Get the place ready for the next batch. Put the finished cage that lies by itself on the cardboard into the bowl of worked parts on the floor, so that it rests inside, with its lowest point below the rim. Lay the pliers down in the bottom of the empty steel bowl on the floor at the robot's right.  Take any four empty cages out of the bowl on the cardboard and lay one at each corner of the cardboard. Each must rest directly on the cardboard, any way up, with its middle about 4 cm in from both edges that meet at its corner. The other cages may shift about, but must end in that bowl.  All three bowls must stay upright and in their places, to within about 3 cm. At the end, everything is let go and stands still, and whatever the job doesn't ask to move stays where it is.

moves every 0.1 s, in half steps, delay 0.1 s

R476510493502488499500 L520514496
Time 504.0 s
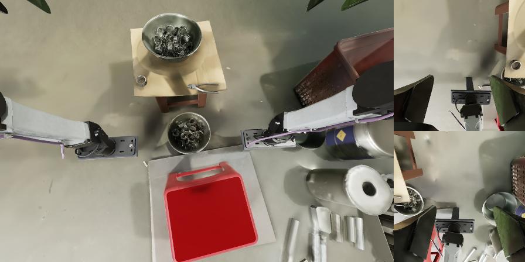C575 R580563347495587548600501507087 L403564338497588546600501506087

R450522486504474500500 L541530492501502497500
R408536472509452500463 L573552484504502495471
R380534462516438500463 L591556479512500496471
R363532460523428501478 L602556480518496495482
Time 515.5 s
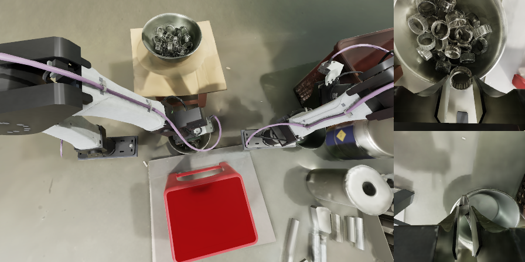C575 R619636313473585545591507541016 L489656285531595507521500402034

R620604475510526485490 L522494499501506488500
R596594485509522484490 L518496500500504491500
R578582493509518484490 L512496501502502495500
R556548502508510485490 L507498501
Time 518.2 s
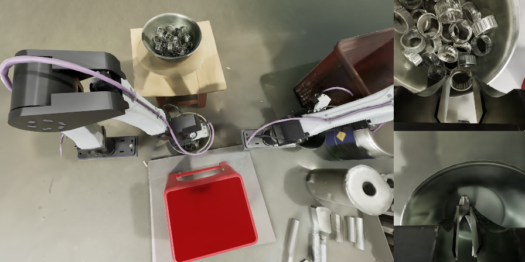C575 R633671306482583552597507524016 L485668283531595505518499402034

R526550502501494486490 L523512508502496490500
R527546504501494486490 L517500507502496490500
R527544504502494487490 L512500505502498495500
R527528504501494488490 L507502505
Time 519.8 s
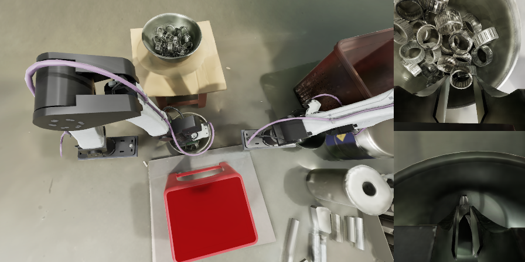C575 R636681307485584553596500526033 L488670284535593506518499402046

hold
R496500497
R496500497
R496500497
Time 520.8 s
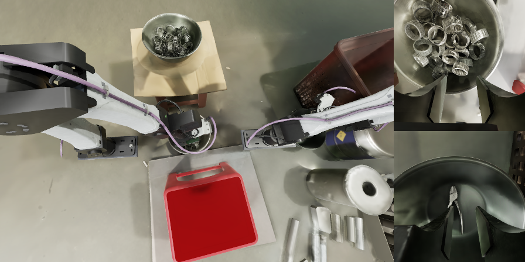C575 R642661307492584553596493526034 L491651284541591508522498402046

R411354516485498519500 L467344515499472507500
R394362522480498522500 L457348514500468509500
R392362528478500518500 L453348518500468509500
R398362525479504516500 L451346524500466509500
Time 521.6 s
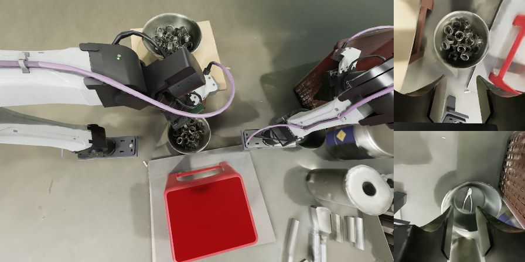C575 R617618322486590542593498536034 L490604295542588523551498414046

R381400541485516506484 L436398606504464503472
R381406545488520504484 L441414615505468502472
R382418551492522502490 L449444625504474503483
R386424558496524500500 L455468628502480504500
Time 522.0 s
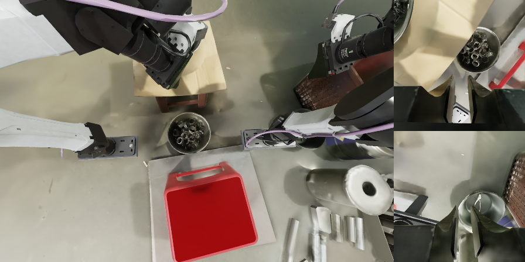C575 R597603333484591538592500539018 L483590317537586536571498430019

R389430564500526500500 L462480629501484502500
R393434571502528499500 L470480631504488498500
R395440576503528501500 L476478630506490494500
R397446580505528502500 L482476632508490494500
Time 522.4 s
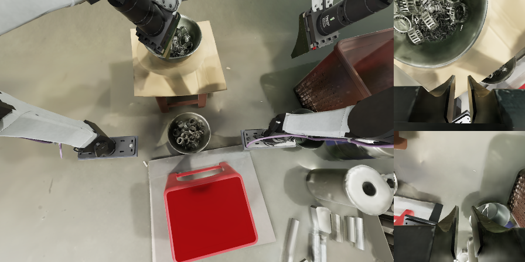C575 R576593344484591538592500539018 L475591339528587540582500443019

R417452569506528503500 L490474614510494493500
R434456560508526502500 L499472596511496492500
R467470540507524501500 L505470556511504492500
R489482522506518499500 L509470529510506493500
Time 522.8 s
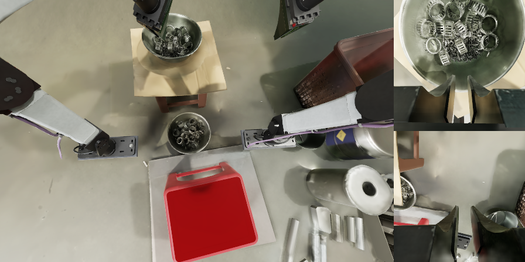C575 R563587354485590540594501533018 L473592355525587543587500450019

R502490508504514500500 L510470515508508494500
R504488507506510499500 L511472512508508494500
R502488508506508499500 L510472510508508494500
R503488510506508499500 L507476510506508494500
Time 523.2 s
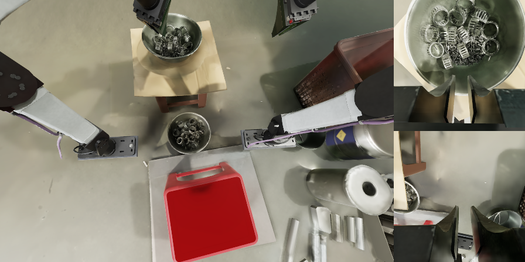C575 R563587354486591540596501529018 L473591356526586544586500449019

R502490508506506499500 L507478510507508496500
R500490509506502499500 L504484507505504497500
R499490507 L502492504
R498490508
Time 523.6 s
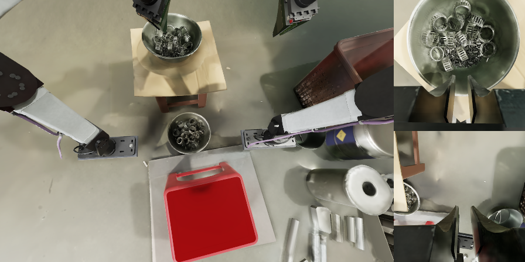C575 R564587354488590541596500527018 L474588357529584545585500447019

R497492506
R498494505
R498496505
R500496504
R500496504
R499496503
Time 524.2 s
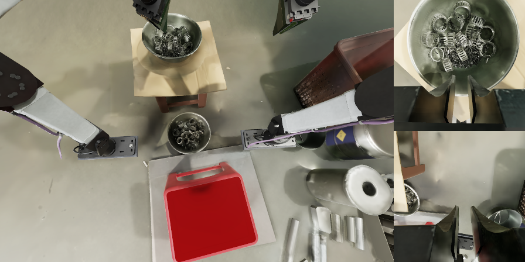C575 R563586355488590542596500527018 L474588357529584545584500446019

hold
hold
hold
hold
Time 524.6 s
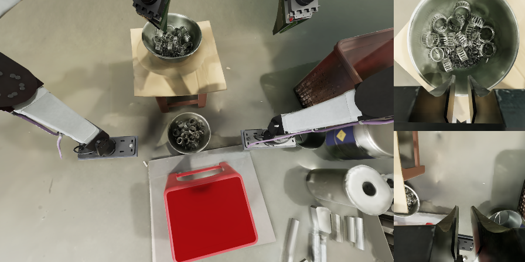C575 R563586355488590543596500527018 L474588357529584545584500446019

hold
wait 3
L501504502499490498500
L503508505496482497500
L506514511494466497512
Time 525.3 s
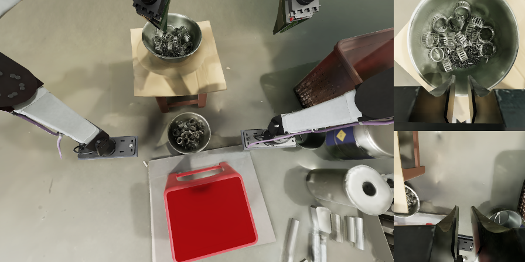C575 R563585355488589543596500527018 L474588357529584546585499448019

L508522516491452496512
L508534519489442497508
L506542515487438498500
L506540508488446499500
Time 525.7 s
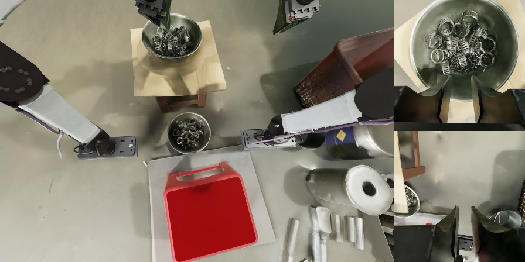C575 R563585355488589543596500527018 L475590361522584549595494469030

L505530504491452500500
L499524498493466504500
L496522493494478506500
L493522488493488508500
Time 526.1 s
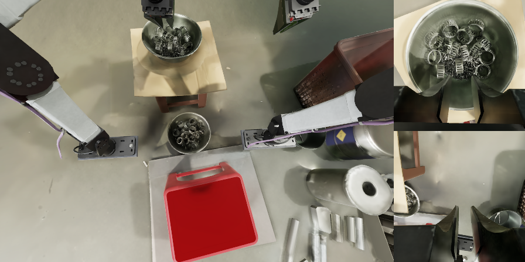C575 R563585355488589543596500527018 L477591363515584552599490486030

L495524487491492509500
L495524487491496509500
L497524486491496509500
L494522485493498508500
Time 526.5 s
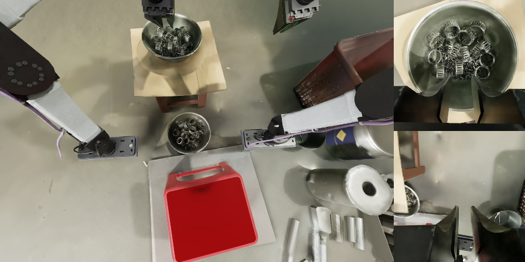C575 R563585355488589543596500527018 L477592363514584552599491489030

L493516488494498506500
L494510492
L494508494
L495508496
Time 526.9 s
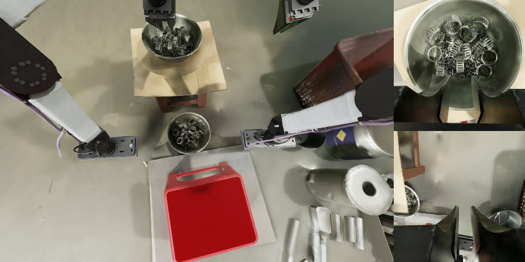C575 R563585355488589543596500527018 L476593362511586551599493490030

L496506497
L499506498
L499506498
L499506498
L499506498
L499504498
hold
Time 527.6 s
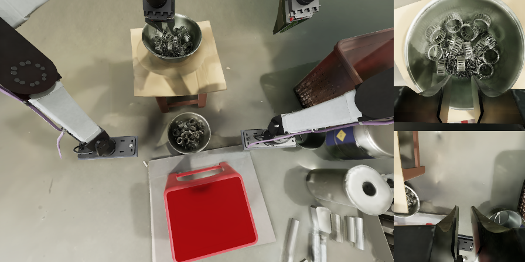C575 R563585355488589543596500527018 L476593361511586550599493490030

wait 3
L502522504495500503500
L505544504492500506500
L506564506487500509500
L506572506485500510500
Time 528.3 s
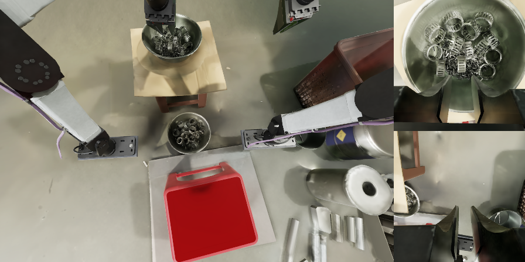C575 R563585355488589543596500527018 L476599361508588546599496490030

L506558506489500508500
L505546504492500506500
L505528504495500503500
L506520506
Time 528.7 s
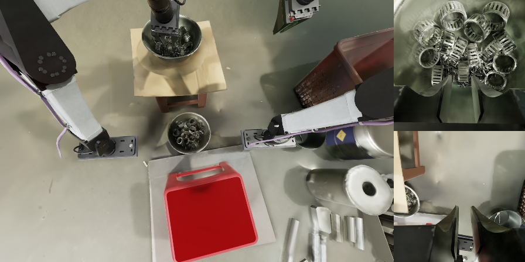C575 R563585355488589543596500527018 L476607361504592540600500490030

L506512506
L506506506
L506504506
L506502508
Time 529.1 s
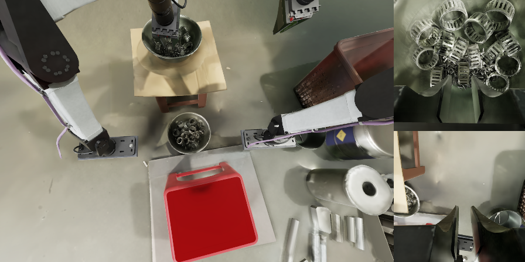C575 R563585355488589543596500527018 L476609361503592539600501490030

L506502508
L506502506
L505498504
L504498503
